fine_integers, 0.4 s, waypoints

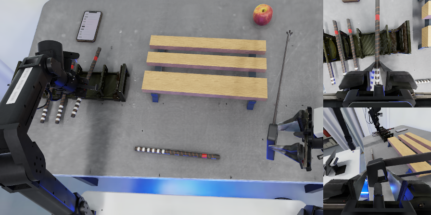R 217 -218 164, 13 88 -47, 94 -26 -23, 56. L 381 348 103, 26 -6 -96, -16 -99 2, 12. Camera -16 0 863, 41 10 -91, 5 -99 -9
21654,-21785,16367,-18174,-12043,-8759,5634,38055,34773,10316,30651,-2469,4091,1210

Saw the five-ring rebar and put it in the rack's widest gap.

21605,-21620,16510,-18082,-11787,-8778,1553,38236,37143,11292,31022,-713,4658,0
